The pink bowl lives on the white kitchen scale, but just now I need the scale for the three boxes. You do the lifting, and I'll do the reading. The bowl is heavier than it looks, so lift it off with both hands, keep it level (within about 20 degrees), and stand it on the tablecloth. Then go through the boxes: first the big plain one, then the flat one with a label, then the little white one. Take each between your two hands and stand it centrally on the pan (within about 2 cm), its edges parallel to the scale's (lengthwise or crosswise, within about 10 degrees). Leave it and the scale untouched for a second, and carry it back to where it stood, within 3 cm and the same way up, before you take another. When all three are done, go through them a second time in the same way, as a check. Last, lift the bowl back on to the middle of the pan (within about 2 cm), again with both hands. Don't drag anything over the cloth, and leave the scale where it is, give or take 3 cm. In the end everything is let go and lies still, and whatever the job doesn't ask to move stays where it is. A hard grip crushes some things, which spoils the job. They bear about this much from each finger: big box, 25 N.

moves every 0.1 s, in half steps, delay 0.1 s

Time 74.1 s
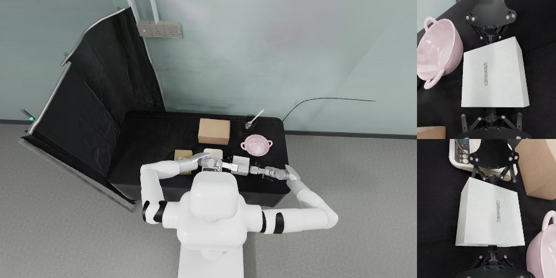C560 R576835392439565546515453587000e635747298 L548834398567569526484548414000e432762354

R490472501 L505476493
R491458502 L505460493
R493440504 L507440496
R493430504 L507430496
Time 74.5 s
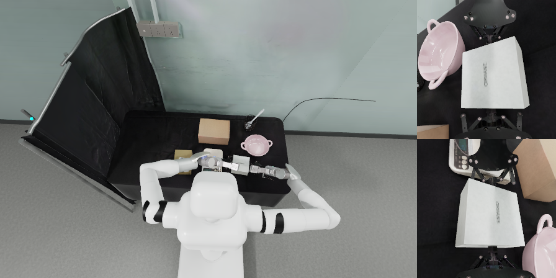C560 R576829392439565545515454587000e636744297 L547829397566570526484547413000e431761355

R493452504 L507452499
R493478504 L507480496
R492494499 L505496493
R492494499 L506496495
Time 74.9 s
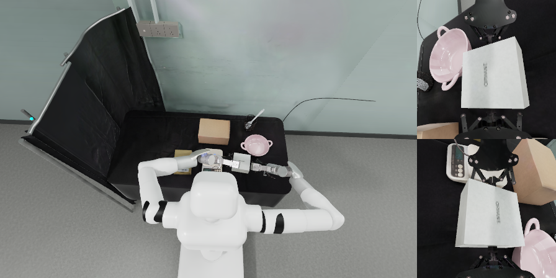C560 R576822392439565546515453587000e637741296 L547822397567570526484548413000e428758356

R493496501 L506498495
R493496501 L506498495
R493496501 L506498495
R493496501 L506498495
R493496501 L505498496
R494498499 L505498496
R494498499 L505498496
R494496499 L505498496
R494496499 L505498496
R494498499 L505498496
R493498501 L505498496
R494496499 L505498496
R471492509500498503500 L480492504499500498500
R444488518500496503500 L456488510499498498500
R427482525503494503500 L437486519500496500500
R422482526503494503500 L433486520500496500500
R424482524503494503500 L434486518500496500500
